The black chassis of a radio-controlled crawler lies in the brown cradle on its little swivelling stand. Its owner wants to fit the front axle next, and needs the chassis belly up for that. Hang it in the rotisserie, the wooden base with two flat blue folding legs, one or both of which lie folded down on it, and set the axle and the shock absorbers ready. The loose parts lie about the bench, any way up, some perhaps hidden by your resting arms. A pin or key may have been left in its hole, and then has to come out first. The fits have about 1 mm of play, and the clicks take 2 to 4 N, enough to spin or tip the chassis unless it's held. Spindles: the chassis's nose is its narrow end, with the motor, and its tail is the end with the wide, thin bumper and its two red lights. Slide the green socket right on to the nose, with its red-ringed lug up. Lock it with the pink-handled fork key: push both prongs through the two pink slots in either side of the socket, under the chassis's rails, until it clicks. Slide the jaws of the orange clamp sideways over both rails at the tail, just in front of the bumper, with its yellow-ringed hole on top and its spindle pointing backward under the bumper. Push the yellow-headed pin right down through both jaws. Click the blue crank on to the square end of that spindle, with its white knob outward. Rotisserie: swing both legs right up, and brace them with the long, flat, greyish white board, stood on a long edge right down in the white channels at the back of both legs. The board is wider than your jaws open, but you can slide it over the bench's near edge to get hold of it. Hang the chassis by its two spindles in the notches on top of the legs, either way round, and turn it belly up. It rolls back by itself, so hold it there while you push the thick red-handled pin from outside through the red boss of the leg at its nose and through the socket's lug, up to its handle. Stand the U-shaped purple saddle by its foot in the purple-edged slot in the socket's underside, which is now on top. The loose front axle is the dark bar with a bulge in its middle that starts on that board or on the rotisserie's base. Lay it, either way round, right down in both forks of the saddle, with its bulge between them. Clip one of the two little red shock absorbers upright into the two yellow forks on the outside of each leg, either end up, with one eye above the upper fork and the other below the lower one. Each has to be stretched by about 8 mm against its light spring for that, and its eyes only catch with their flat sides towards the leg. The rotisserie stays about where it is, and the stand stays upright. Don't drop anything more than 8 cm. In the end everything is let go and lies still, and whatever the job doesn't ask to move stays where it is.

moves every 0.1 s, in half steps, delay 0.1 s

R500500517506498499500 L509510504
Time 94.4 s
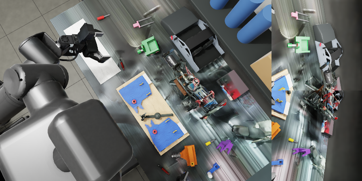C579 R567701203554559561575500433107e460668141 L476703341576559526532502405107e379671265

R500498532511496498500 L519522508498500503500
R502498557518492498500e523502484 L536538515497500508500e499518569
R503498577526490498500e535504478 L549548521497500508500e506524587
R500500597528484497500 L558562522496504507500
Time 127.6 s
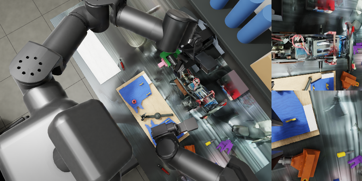C579 R550739235533593484528474407046e572633200 L564707311523591465417500445107e472648345

R482506408530522499500
R482506416524520500500
R488506439519514501500
R494506452512510501500
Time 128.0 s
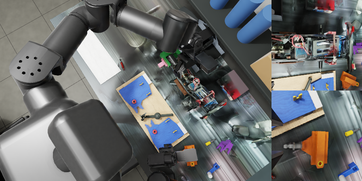C579 R547739222534594501515495401046e573636185 L565707310523591465417500445107e472648345

R500502478506506499500
R502502489e497504479
R504498501e498502484
R507500500
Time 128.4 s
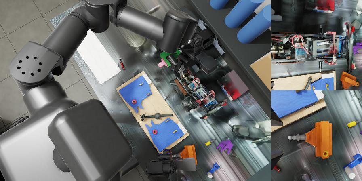C579 R545740215533594504511500401046e572638179 L565707310523591465417500445107e472648345

R508500503
R506500502
R506500502
R508500503
R508500503
R508500503
R508500503
R508500503
R506500502
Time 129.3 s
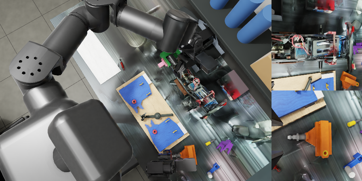C579 R546740215534594504511500401046e572638178 L565707310523591465417500445107e472648345

R503500502
hold
hold
hold
R507512500500500500480 L503512495
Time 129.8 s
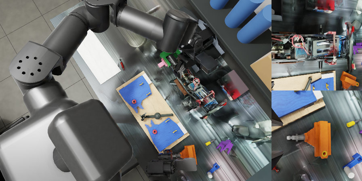C579 R546740216534594504511500401046e572638178 L565707310523591465417500445107e472648345

R512524501500500500480 L507524490
R513532502500500500487 L507536486
R513536502 L507540486
R514538500e492520480 L508540484
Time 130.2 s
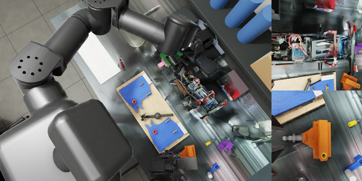C579 R548744216534594504511500401027e571640177 L566711309524591465417500445107e473650344

R514538500e490522479 L508538484502500501500
R513534499 L508538484
R512532501 L510540485
R506518499500500500473 L508538488
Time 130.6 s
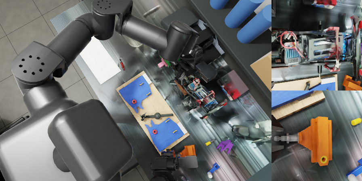C579 R551752216534594504511500401027e570644175 L568719306523591466417500444107e476653340

R500506500500500500473 L506534487
R499500502500500500485 L503518492500498500460
R499500502500500500491 L501508496500498500460
R499500502500500500491 L500502500500500500460
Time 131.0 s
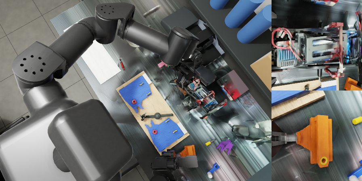C579 R552754216534594504511500401010e570645175 L569724304523591466417500444098e477656338

R500500500500500500491 L501500498500500500460
L502500501500500500460
L502500501501500498460
L502500501501500498460
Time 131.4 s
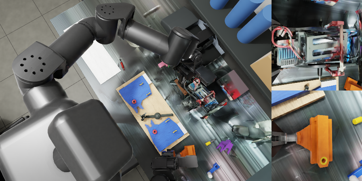C579 R552754216534594504511500401010e570645175 L569725304523591466417499444076e477656338

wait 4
R500482500
R500464500
R498446506500498500491
R496436509499496502491
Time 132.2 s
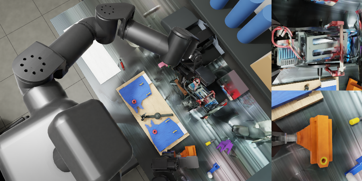C579 R551749216534594504511500401010e570642174 L569725304523591466417500444076e477656338

R487442523496488502491
R480450533494482501491e507470512
R468452551491472503491e510474536
R460452562488466504491
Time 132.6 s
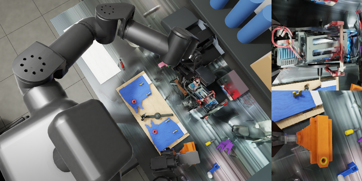C579 R548738220532595502521495402010e572634176 L569725304523591466417500444076e477656338

R458450573491460503491
R457452570491458503491
R468458561492456502491
R475462555494456501491
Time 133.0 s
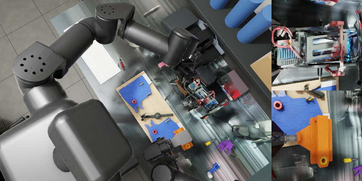C579 R539730232528596501548487413010e574626189 L569725304523591466417500444076e477656338

R486472539497456501491
R493478532502454501491
R503486521503456499491
R509490516504456498491
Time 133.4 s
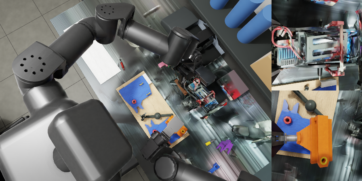C579 R535725239524597508574487434010e573616196 L569725304523591466417500444076e477656338

R509494511502458497491
R510494510502458497491
R509494511504456498491
R510494510504456498491
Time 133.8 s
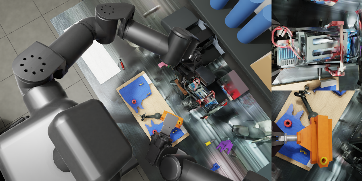C579 R535724242520596518591488461010e571607198 L569725304523591466417500444076e477656338

R508494510503456499491
R508494510501458498491
R518492510504458498491
R522492507504456501491e494472481
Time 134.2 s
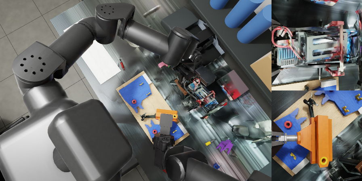C579 R536723244512596526599490493010e569600198 L569725304523591466417500444076e477656338

R540492501504458501491e495474461
R553492500508460503491
R575490493507462504491
R590490489507464507491
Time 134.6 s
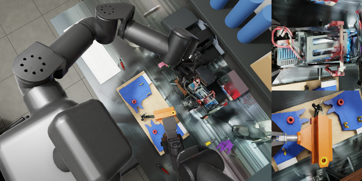C579 R542721244498595532596493526010e568595191 L569725304523591466417500444076e477656338

R604490486508468506491e499512402
R606490483507470507491e501530402
R592492492507478507491
R580492499507482504491
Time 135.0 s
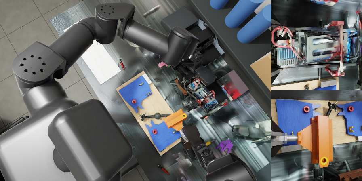C579 R561720240482592534586498550010e567596175 L569725304523591466417500444076e477656338

R562498508505490503491e506534473
R555502518e509538480
R540500527
R534498525
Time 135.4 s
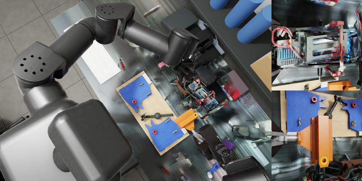C579 R572719241478591534583499556010e568601171 L569725304523591466417500444076e477656338

R517500514
R505500506e502510497
Re502508494
hold
